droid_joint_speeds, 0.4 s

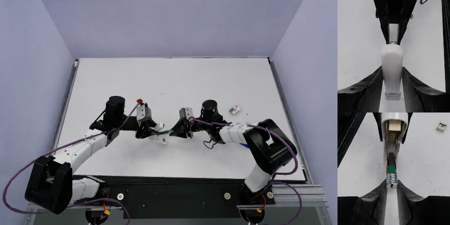R joints 30 97 38 39 -64 -19, 244 5 106, -9 98 -16, 99 10 3, 16. L joints -21 73 39 0 59 27, 239 68 153, 10 -95 -30, -99 -11 3, 28. Camera -157 10 951, 51 1 -86, -1 -100 -1

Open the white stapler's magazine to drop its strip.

[-0.01, -0.01, 0.00, -0.01, 0.00, -0.02, 0.86, 0.00, 0.00, 0.00, -0.01, 0.00, 0.00, 1.00]
